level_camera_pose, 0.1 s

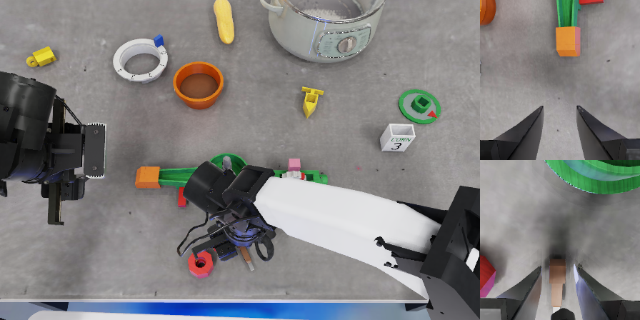R 12 688 198, -2 100 7, 91 -1 42, 28. L -226 543 275, 14 91 40, -1 41 -91, 28. Camera 706, 1 89 46, 100 -2 0
R503672300498600507591499542028 L444636319514591540499541409028

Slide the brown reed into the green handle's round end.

R503672300497600507590500543000
